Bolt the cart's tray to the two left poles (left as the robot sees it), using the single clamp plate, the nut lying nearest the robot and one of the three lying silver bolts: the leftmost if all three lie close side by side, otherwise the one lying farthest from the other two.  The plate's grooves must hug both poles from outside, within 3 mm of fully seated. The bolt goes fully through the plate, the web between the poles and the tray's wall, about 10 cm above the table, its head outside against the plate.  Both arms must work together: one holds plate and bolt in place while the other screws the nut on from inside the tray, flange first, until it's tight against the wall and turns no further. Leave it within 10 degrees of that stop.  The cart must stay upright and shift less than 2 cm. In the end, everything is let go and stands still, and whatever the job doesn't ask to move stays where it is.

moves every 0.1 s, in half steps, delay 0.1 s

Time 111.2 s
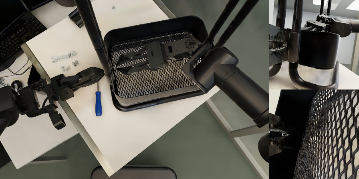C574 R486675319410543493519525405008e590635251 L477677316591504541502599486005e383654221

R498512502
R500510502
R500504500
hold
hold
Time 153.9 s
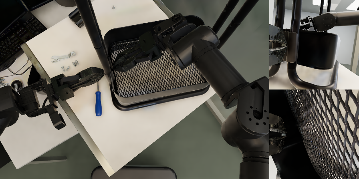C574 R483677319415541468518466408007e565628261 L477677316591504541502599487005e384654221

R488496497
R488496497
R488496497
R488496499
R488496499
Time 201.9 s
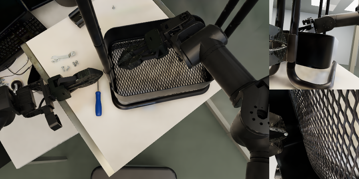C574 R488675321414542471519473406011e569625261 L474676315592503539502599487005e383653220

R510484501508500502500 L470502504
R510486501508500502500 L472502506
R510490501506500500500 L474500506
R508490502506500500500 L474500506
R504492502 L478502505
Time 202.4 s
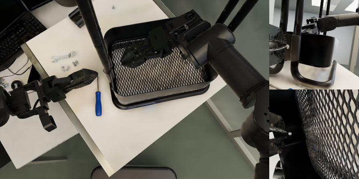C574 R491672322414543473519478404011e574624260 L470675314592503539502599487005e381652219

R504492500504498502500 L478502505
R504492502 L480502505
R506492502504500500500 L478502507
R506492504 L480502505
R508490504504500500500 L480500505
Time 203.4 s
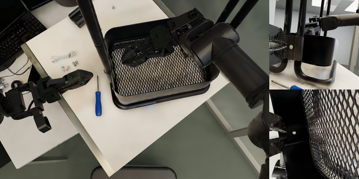C574 R491669321413543474520482404011e577622260 L467675314592503540503599486005e380650219

R506494504 L482500507
R506494504504500502500 L482500505
R506494504 L482500507
R506494504504502500500 L484502505
R506496504 L484502505
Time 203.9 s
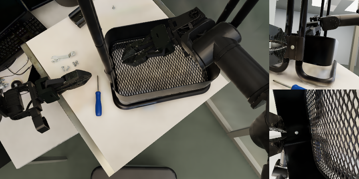C574 R491667322413543475520485403011e578621259 L465675313592503540503599486005e380650218

R506496504 L484502505
R504496502 L484502507
R504498502 L484502507
R504498502 L486500507
L488500507
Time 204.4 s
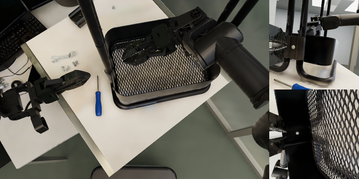C574 R492667322413543476519485403011e579621259 L464675313592503540502599486005e380649218

L488500507
L488502507
L492502506
L496502504
hold
hold
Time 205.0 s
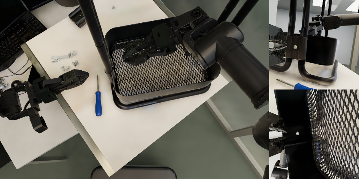C574 R492667322413543476519485403011e580620259 L463675314591504540502599486005e379649218

R496492492
R493486482
R489480477
R486480475
R491486484
R496494492
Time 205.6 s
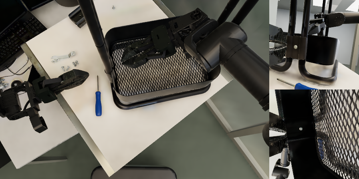C574 R491663318413544476519486403011e584618258 L463675314591504541502599486005e379649218

R496500498
R496500498
R496500498
R496500498
R496500498
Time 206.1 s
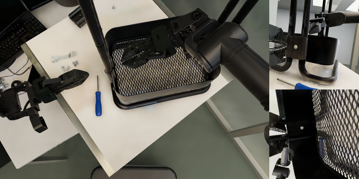C574 R491663318413543476519485403011e584618257 L463675314591504541502599486005e379649218

hold
hold
hold
hold
hold
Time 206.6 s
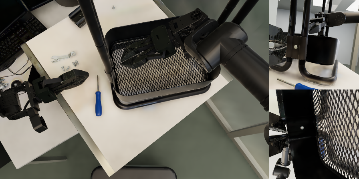C574 R491663318413543476519485403011e584618257 L463675314591504541502599486005e379649218

hold
hold
hold
hold
hold
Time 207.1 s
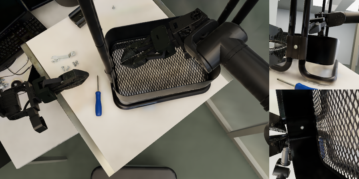C574 R491663318413543476519485403011e584618257 L463675314591504541502599486005e379649218

done
